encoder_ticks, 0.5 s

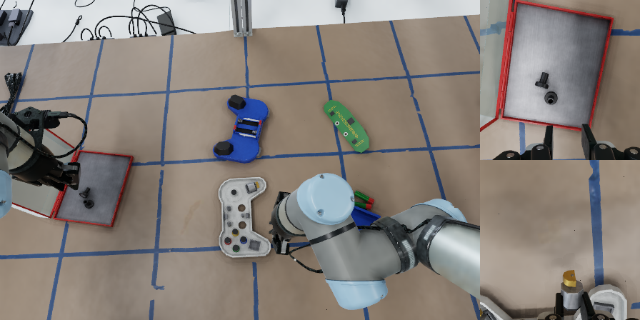R joints 111 -82 135 -153 -81 118, 346 -54 54, 9 20 -97, -99 13 -7, 19. L joints -68 -87 -123 -60 90 21, 441 404 152, 0 0 -100, 1 -100 0, 30. Camera 171 -12 823, 42 4 -91, -3 -100 -6
3311,1111,3589,308,1129,3389,19,1269,1054,654,1360,3070,2283,30

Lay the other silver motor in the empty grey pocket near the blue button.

3390,1144,3576,272,1149,3572,0,1269,1054,654,1360,3070,2283,30
